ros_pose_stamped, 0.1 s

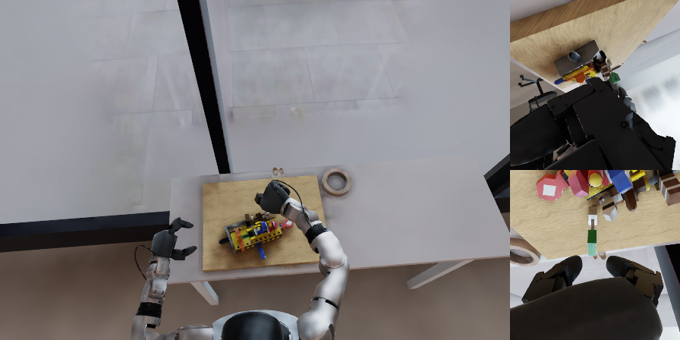R 433 -75 141, 52 -13 -85, 22 97 -1, 29, tips -12 58 127, -12 96 125, -47 34 57. L 308 190 153, 28 -88 -39, 90 11 42, 54, tips 30 44 122, 32 108 127, 51 33 44. Camera -41 -21 1173, 49 0 -87, -3 -100 -2
right_pose: {position: {x: 0.4325, y: -0.0754, z: 0.1414}, orientation: {x: 0.106, y: 0.955, z: -0.035, w: 0.276}}
right_gripper: {position: 0.0290}
right_thumb: {thumb_x: -0.0117, thumb_y: 0.0581, thumb_z: 0.1270}
right_index: {index_x: -0.0125, index_y: 0.0955, index_z: 0.1246}
right_middle: {middle_x: -0.0473, middle_y: 0.0345, middle_z: 0.0569}
left_pose: {position: {x: 0.3076, y: 0.1895, z: 0.1531}, orientation: {x: 0.634, y: 0.540, z: -0.213, w: 0.511}}
left_gripper: {position: 0.0544}
left_thumb: {thumb_x: 0.0296, thumb_y: 0.0444, thumb_z: 0.1216}
left_index: {index_x: 0.0320, index_y: 0.1084, index_z: 0.1273}
left_middle: {middle_x: 0.0510, middle_y: 0.0332, middle_z: 0.0445}

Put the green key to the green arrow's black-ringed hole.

right_pose: {position: {x: 0.4338, y: -0.0791, z: 0.1373}, orientation: {x: 0.108, y: 0.954, z: -0.037, w: 0.278}}
right_gripper: {position: 0.0257}
right_thumb: {thumb_x: -0.0117, thumb_y: 0.0578, thumb_z: 0.1270}
right_index: {index_x: -0.0126, index_y: 0.0958, index_z: 0.1246}
left_pose: {position: {x: 0.3077, y: 0.1897, z: 0.1529}, orientation: {x: 0.634, y: 0.541, z: -0.213, w: 0.510}}
left_gripper: {position: 0.0604}
left_thumb: {thumb_x: 0.0293, thumb_y: 0.0453, thumb_z: 0.1216}
left_index: {index_x: 0.0320, index_y: 0.1083, index_z: 0.1273}
